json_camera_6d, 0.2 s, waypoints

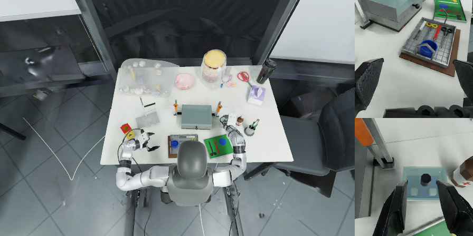R 323 19 1204, 11 -41 91, 99 12 -6, 34. L -130 133 1117, 83 -13 54, 41 80 -44, 84. Camera 1160, -1 -48 -88
{"right": {"position": [0.323, 0.019, 1.204], "rotation": [0.085, -0.905, -0.416, 0.991, 0.121, -0.061], "gripper": 0.034}, "left": {"position": [-0.130, 0.133, 1.117], "rotation": [0.373, -0.587, -0.719, 0.414, 0.798, -0.437], "gripper": 0.084}}

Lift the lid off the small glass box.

{"right": {"position": [0.330, 0.018, 1.202], "rotation": [0.085, -0.902, -0.424, 0.988, 0.130, -0.079], "gripper": 0.034}, "left": {"position": [-0.130, 0.133, 1.118], "rotation": [0.373, -0.587, -0.719, 0.413, 0.799, -0.437], "gripper": 0.085}}
